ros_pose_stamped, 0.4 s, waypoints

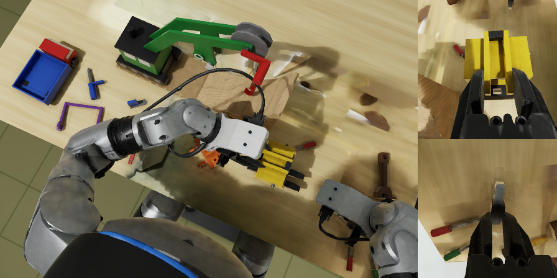R 210 -278 31, -2 -1 -100, 99 -12 -2, 12. L 238 -54 106, 8 -84 -54, -100 -7 -4, 28. Camera 107 -5 712, 19 9 -98, 43 -90 0
right_pose: {position: {x: 0.2104, y: -0.2776, z: 0.0312}, orientation: {x: -0.749, y: -0.663, z: 0.010, w: 0.002}}
right_gripper: {position: 0.0120}
left_pose: {position: {x: 0.2377, y: -0.0542, z: 0.1061}, orientation: {x: 0.634, y: -0.606, z: 0.363, w: 0.315}}
left_gripper: {position: 0.0279}

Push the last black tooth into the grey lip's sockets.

right_pose: {position: {x: 0.2058, y: -0.2758, z: 0.0187}, orientation: {x: -0.766, y: -0.643, z: 0.002, w: 0.003}}
right_gripper: {position: 0.0006}
left_pose: {position: {x: 0.2377, y: -0.0541, z: 0.1059}, orientation: {x: 0.634, y: -0.606, z: 0.363, w: 0.314}}
left_gripper: {position: 0.0172}
